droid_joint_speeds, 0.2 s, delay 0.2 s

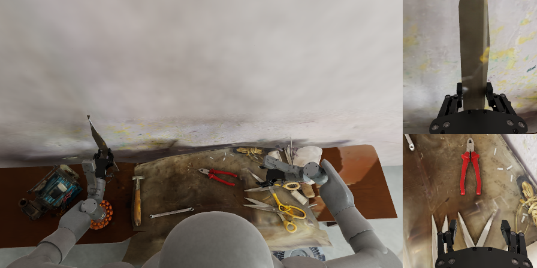R joints 20 61 -42 -84 24 8 52, 403 -256 151, 22 63 -75, 94 -34 0, 68. L joints -31 64 81 -76 -77 -40 12, 523 417 192, 99 -3 -16, -2 -100 3, 34. Camera 61 15 1352, 42 -2 -91, -4 -100 0

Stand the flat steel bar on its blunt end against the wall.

[0.00, 0.00, 0.00, 0.00, 0.00, 0.00, 0.00, 0.01, 0.01, -0.04, 0.00, 0.06, 0.00, -0.03, -0.01, 1.00]
